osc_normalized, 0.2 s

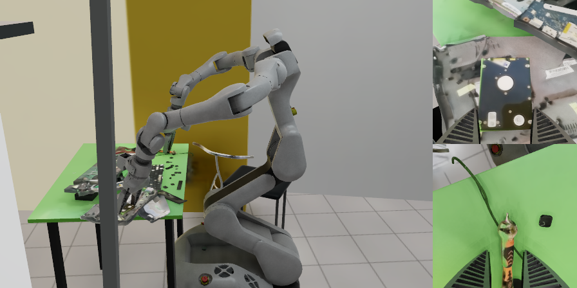R 340 -266 24, 24 -9 -97, 33 94 0, 42. L 449 377 35, 35 -23 -91, -58 -82 -1, 69. Base. Camera 149 1843 822, -3 -94 -34, -100 3 0

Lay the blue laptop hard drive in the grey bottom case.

[0.028, 0.000, -0.007, 0.001, -0.013, -0.001, 0.31, -0.002, 0.002, -0.019, 0.000, 0.000, 0.000, -0.06, 0.000, 0.000, 0.000]
